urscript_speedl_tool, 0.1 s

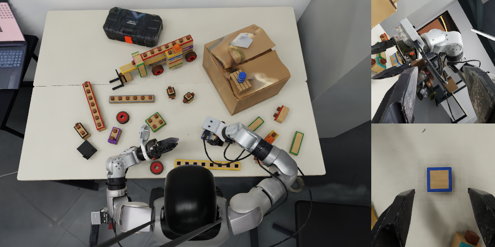R 88 985 286, -46 86 20, 39 0 92, 55. L -46 864 224, 93 -25 26, -7 -83 -55, 46. Camera 1034, -1 95 32, 100 1 0

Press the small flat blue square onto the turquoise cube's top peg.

speedl(in_tool([-0.002, -0.002, 0.071, -0.02, -0.03, 0.01]), a=5) # right
rq_move(82) # right
speedl(in_tool([0.000, 0.000, 0.000, 0.00, 0.00, 0.00]), a=5) # left
rq_move(108) # left
